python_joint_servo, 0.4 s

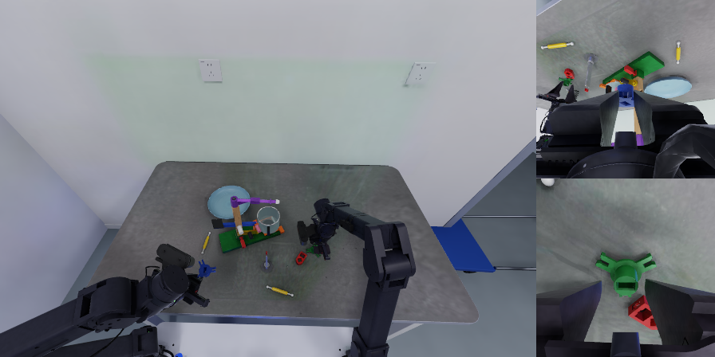R joints 9 114 75 -50 -6 -87, 351 -216 28, -2 18 -98, -99 -12 0, 42. L joints -65 43 52 -64 -25 -30, 153 161 219, 57 -29 -77, 44 90 -1, 14. Camera -75 -39 849, 70 1 -71, 2 -100 0
right.servo_j([0.161, 1.993, 1.317, -0.876, -0.107, -1.515])
right.gripper.move(0.042)
left.servo_j([-1.134, 0.746, 0.904, -1.113, -0.435, -0.529])
left.gripper.move(0.014)

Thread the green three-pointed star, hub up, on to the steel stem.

right.servo_j([0.166, 2.007, 1.309, -0.858, -0.104, -1.502])
right.gripper.move(0.000)
left.gripper.move(0.000)
